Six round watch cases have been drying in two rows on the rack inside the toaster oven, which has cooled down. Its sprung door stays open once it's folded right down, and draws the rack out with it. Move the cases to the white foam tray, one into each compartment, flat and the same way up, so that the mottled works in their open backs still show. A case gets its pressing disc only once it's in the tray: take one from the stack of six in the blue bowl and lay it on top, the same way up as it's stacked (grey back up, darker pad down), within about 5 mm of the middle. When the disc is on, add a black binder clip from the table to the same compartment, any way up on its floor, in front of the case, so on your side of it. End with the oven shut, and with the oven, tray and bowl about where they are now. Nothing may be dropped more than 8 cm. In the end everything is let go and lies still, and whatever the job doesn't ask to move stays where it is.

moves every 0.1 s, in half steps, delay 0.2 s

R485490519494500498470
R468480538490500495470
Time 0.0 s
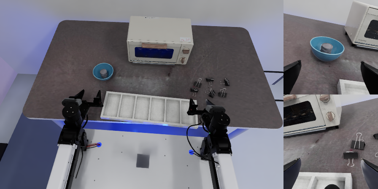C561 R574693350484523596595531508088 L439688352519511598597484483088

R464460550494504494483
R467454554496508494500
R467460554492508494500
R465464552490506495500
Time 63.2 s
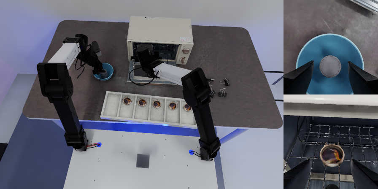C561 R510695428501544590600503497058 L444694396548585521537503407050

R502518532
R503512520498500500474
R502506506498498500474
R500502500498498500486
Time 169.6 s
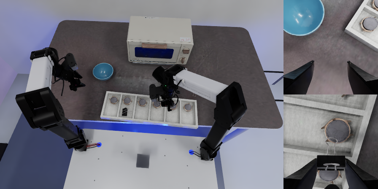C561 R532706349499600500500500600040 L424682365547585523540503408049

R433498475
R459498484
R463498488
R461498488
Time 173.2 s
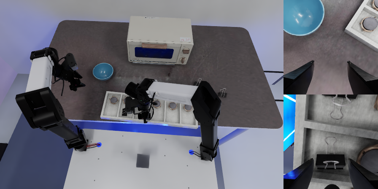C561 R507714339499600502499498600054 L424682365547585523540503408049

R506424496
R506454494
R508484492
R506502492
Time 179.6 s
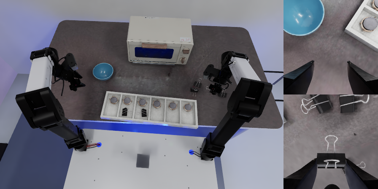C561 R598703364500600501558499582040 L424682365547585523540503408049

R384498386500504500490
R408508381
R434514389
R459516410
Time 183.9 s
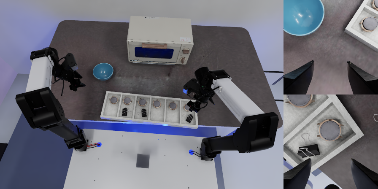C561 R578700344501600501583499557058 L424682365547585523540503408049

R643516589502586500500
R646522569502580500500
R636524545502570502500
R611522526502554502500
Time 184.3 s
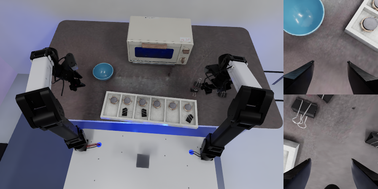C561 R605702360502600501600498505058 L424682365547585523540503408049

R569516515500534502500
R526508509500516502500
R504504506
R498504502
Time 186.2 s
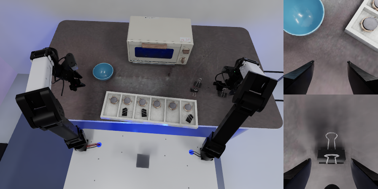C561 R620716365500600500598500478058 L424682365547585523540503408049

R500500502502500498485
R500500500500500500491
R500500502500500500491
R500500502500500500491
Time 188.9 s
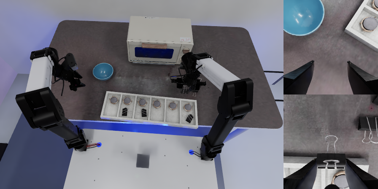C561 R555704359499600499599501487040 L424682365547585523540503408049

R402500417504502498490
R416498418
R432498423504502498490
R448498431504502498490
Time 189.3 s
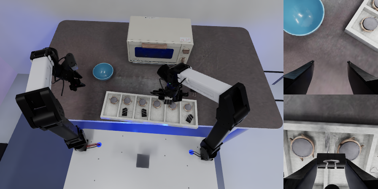C561 R534705341499600499599501490040 L424682365547585523540503408049

R463500444
R476500461506502500490
R487500479506502500490
R496498496506502498490
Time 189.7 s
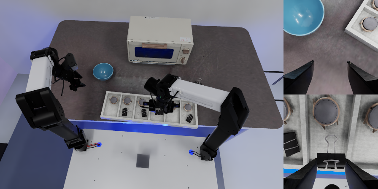C561 R525705329499600499600501490040 L424682365547585523540503408049

R502498506
R504498508
R502498506
R502498506
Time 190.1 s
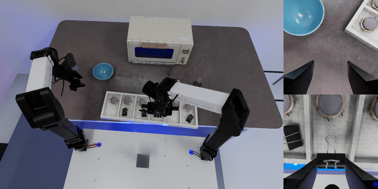C561 R524705327499600499599501490040 L424682365547585523540503408049

R502498506
R502498506
hold
hold
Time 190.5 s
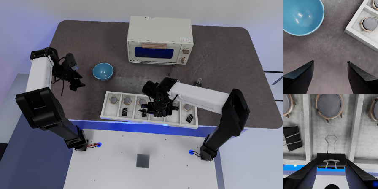C561 R525705328500600501599501489040 L424682365547585523540503408049

hold
R500528502
R498554504
R496560504
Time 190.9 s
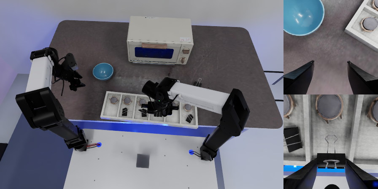C561 R525706328500600501599500489040 L424682365547585523540503408049

R494550504
R496528504
R498512502
R500502502500500502514
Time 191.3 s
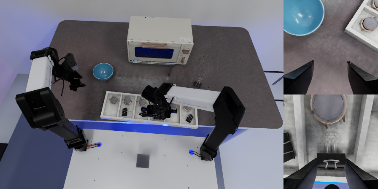C561 R524715328500600501599500489040 L424682365547585523540503408049

R500502500500500500511
R500476500500500500515
R500450500500498500508
R502430498
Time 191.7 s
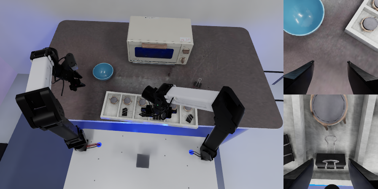C561 R524714329500600501599500489054 L424682365547585523540503408049

R506428496
R506456494
R508486494
R506502496
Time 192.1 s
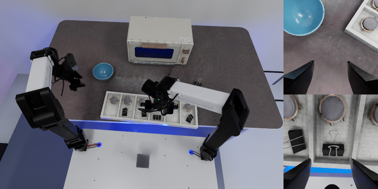C561 R524701329498600502599502489058 L424682365547585523540503408049

hold
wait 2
R504502506498502500500
R511502525498504500500
R521500555498508500500
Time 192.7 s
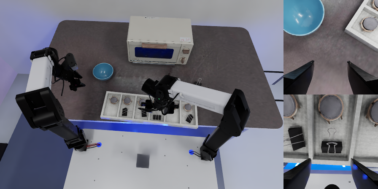C561 R524702329500600501599501489058 L424682365547585523540503408049

R534498582500512500500
R551500602500514502500
R572502613498516502500
R592504619498518502500
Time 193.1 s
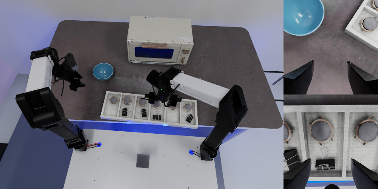C561 R531702344500600502598500480058 L424682365547585523540503408049

R612506616498518502500
R628508608498518502500
R639508593498516502500
R640508577500514502500
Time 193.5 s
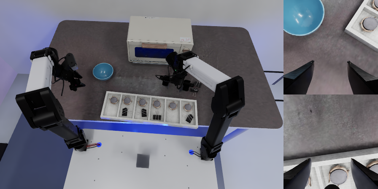C561 R553703367501600501594500465058 L424682365547585523540503408049

R633508557500512502500
R614508540500510502500
R587508526500506502500
R551506515500504504500
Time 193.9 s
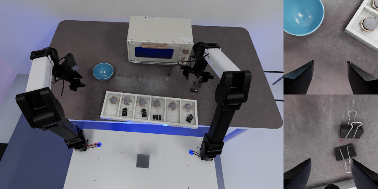C561 R580704380502600502589499454058 L424682365547585523540503408049

R516502507
R498502504
R494500502
R494500502
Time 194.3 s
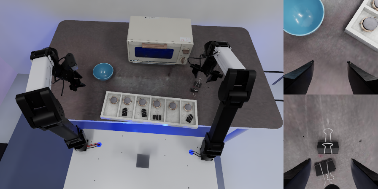C561 R587705381502600501588499452058 L424682365547585523540503408049

R494502502
R494500502
R496500502
hold
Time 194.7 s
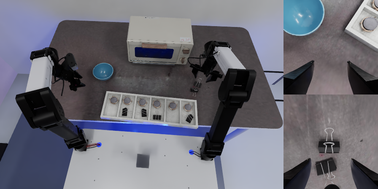C561 R587705381501600501588500453058 L424682365547585523540503408049

hold
hold
R498522502
R498542504500504500500
R498550506
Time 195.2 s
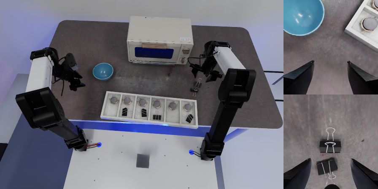C561 R586706381500600502588501453058 L424682365547585523540503408049

R498546506
R498538506
R500534504
R500520502502502500472
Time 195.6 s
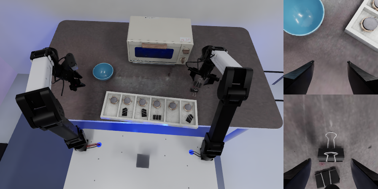C561 R586715382500600501588500452058 L424682365547585523540503408049

R500508502500502500472
R500502502500502500484
R500500500500502500491
R500500500500502500491
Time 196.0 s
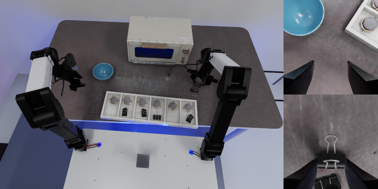C561 R586717382500600501588500452040 L424682365547585523540503408049

R500500500500502500491
R500474498
R500446500
R500426500
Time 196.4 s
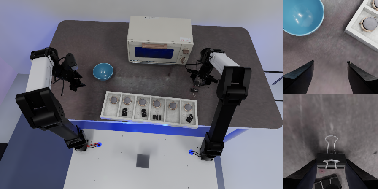C561 R586717382500600501587500451040 L424682365547585523540503408049

R500422496
R500454492
R502482492
R502498494
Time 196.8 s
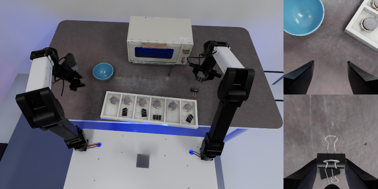C561 R586704383500600502587501451040 L424682365547585523540503408049

hold
hold
R488496495
R455492476500496500490
R411486450500492500490
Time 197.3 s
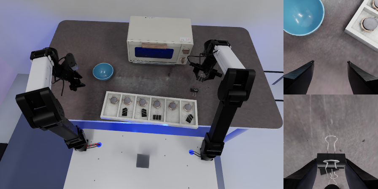C561 R586704382500600501587500451040 L424682365547585523540503408049

R378484426502488500490
R367486399502488500490
R373490374502488498490
R391496359502488498490
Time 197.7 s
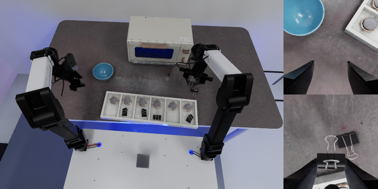C561 R564702367499600500591501459040 L424682365547585523540503408049

R417504354504490498490
R443510361504490500490
R468514381504492500490
R484514413504496500490
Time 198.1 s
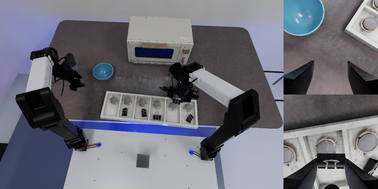C561 R546702338499600499595501469040 L424682365547585523540503408049

R493510448
R499504484
hold
R502500506
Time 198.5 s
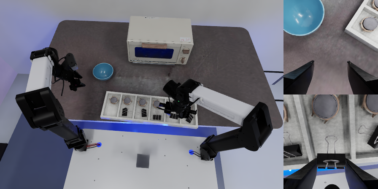C561 R544704325499600499596501472040 L424682365547585523540503408049

R504500504
R504500504
hold
hold
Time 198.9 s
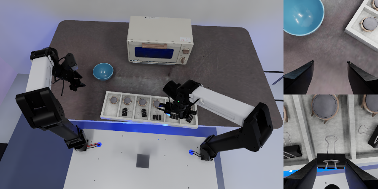C561 R544704326499600501596501471040 L424682365547585523540503408049

hold
R500518500
R500538500
R498546500
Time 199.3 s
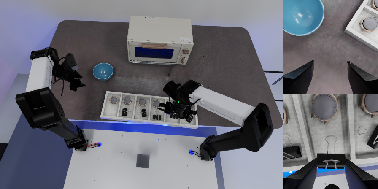C561 R544705326499600501596501471040 L424682365547585523540503408049

R496542502
R496534502
R496528502
R496516504
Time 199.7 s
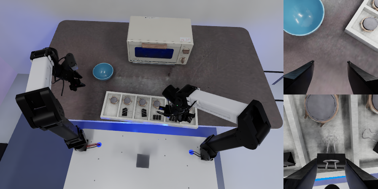C561 R544713325500600501596501471040 L424682365547585523540503408049

R498508502
R498504502500498500514
R498502502500498500511
R498476502500498500515
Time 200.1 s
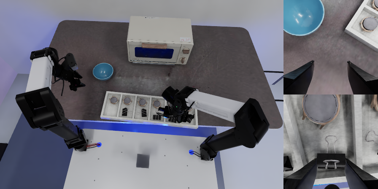C561 R544715325499600501596501471043 L424682365547585523540503408049

R500448500500498500508
R502430498
R506428494
R506456492
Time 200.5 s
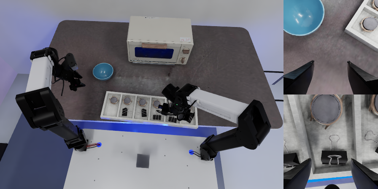C561 R543707327498600503596503471058 L424682365547585523540503408049

R506484492
R504500494
hold
hold
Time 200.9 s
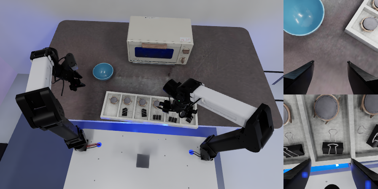C561 R544702326499600502596502472058 L424682365547585523540503408049

hold
hold
hold
R502500506
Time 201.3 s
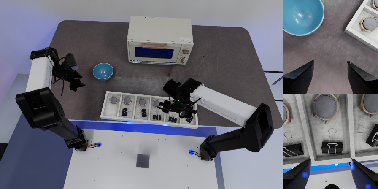C561 R544702326499600501596501472058 L424682365547585523540503408049

R505498520
R510496540500496500500
R515496559500492500500
R526498575500490500500
R536502586500488500500
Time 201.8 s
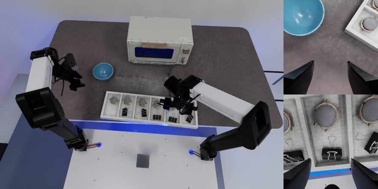C561 R546701333500600501596500473058 L424682365547585523540503408049

R549504594500486500500
R561506599500486502500
R571508597500486502500
R579510590500484502500
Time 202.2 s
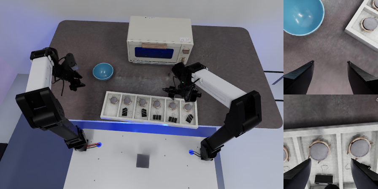C561 R556702351501600501597499478058 L424682365547585523540503408049

R582514580500484502500
R581514566500486502500
R571514552500488504500
R554510539500490504500
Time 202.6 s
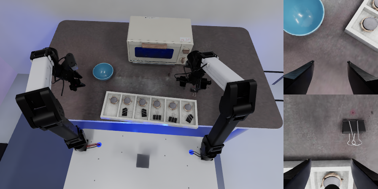C561 R573704367502600501599498484058 L424682365547585523540503408049

R533508524500492504500
R510504509502494504500
R498504504
R494502502
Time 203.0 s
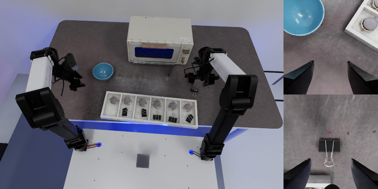C561 R582705372502600501599498488058 L424682365547585523540503408049

R494502504
R494502502
R494502502
R496500502
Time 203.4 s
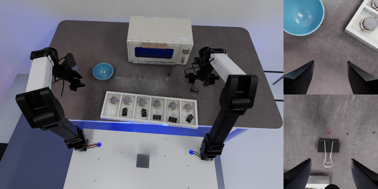C561 R582705372502600501599498489058 L424682365547585523540503408049

hold
hold
hold
R498520502500502500500
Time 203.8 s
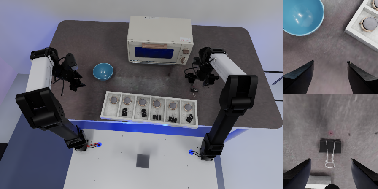C561 R581706372501600502599499489058 L424682365547585523540503408049

R498540504500504500500
R498550502
R496550502500506500500
R496542504
R498538504
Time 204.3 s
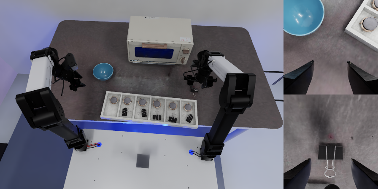C561 R581713372501600502599499487058 L424682365547585523540503408049

R498522502500500500472
R498510500498500500472
R500504500498500500484
R498504498498500500490
